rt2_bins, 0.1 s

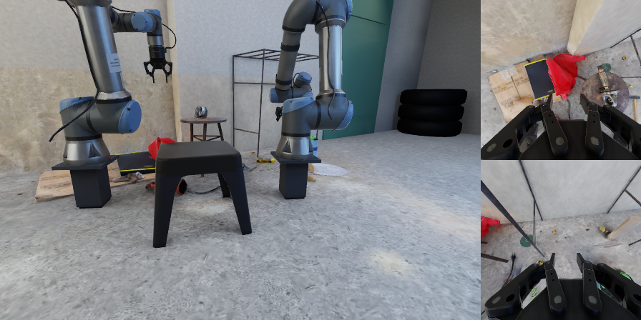R 543 -491 271, 61 21 -76, 31 -95 -1, 48. L 437 201 485, 22 1 -97, 14 -99 3, 60. Camera -930 -75 416, 96 -10 -26, -11 -99 0

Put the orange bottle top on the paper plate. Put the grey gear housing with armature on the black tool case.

0 139 127 108 129 125 132 115 132 112 121 128 133 131 79
